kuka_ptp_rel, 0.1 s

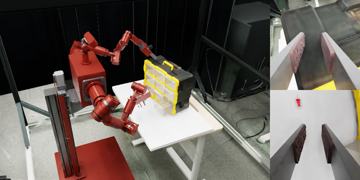R joints 132 -107 -112 -93 10 108 -58, 386 -32 58, 36 32 -87, 93 -4 37, 23. L joints -154 -97 137 -100 -16 113 -48, 574 176 329, 69 -11 -71, -15 -99 1, 24. Camera -252 -1455 1263, 31 77 -56, 93 -37 0

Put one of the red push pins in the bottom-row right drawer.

R: PTP_REL {A1 4.43, A2 0.01, A3 1.09, A4 8.27, A5 5.54, A6 0.77, A7 2.14}
R: GRIP(23.1)
L: GRIP(23.5)
